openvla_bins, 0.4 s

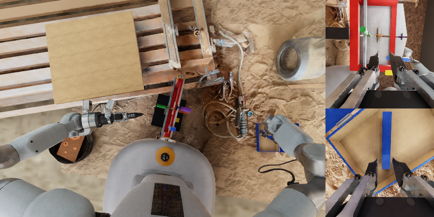R 627 148 1207, 24 24 94, -58 81 -6, 26. L -98 26 858, 99 -12 7, 6 -9 -99, 20. Camera 1233, 0 -8 -100

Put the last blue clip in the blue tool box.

124 126 118 128 128 128 78 128 128 128 128 128 128 56
